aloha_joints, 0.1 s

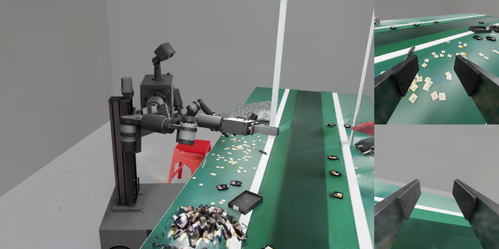R joints 105 8 73 63 -13 7 -86, 522 -895 426, 92 -38 -1, -36 -89 29, 48. L joints -107 -107 162 -103 15 64 -27, 496 -104 99, 56 -71 -42, -78 -62 1, 53. Torso joints 445. Base. Head -21 47. Camera 230 -1918 824, 1 94 -34, 100 -1 0
[-1.864, -1.860, 2.832, -1.793, 0.269, 1.111, -0.473, 0.62, 1.826, 0.134, 1.279, 1.103, -0.228, 0.120, -1.500, 0.56, 0.445, 0.000, 0.000, 0.000, -0.359, 0.818]

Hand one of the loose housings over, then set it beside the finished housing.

[-1.864, -1.860, 2.832, -1.793, 0.269, 1.111, -0.473, 0.61, 1.625, 0.264, 1.327, 1.150, -0.350, 0.261, -1.237, 0.56, 0.445, 0.000, 0.000, 0.000, -0.358, 0.817]
